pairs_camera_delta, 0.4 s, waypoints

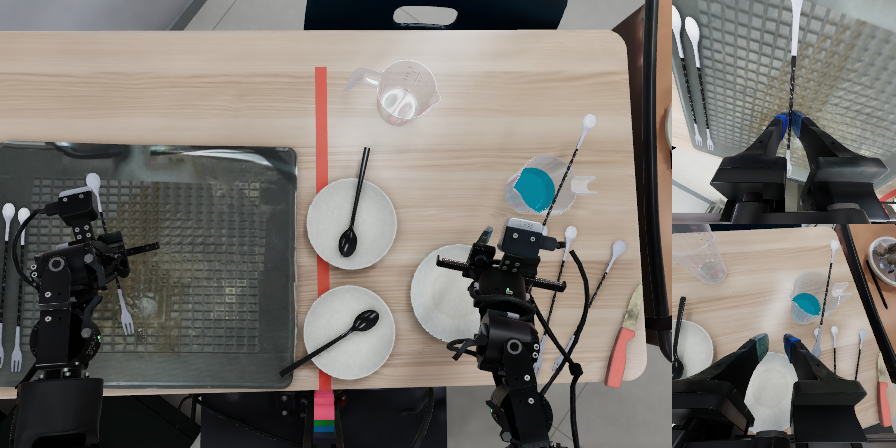R 232 14 740, 19 -62 76, 98 20 -8, 18. L -341 44 784, -18 -5 98, 96 -23 17, 3. Camera 857, 4 -7 -100

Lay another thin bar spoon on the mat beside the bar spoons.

R: position x=+72 y=+2 z=+1 rotation rx=-1.9 ry=-6.2 rz=+13.8 grip=-1 | L: position x=-110 y=+40 z=+3 rotation rx=-5.7 ry=-15.4 rz=+12.5 grip=-3
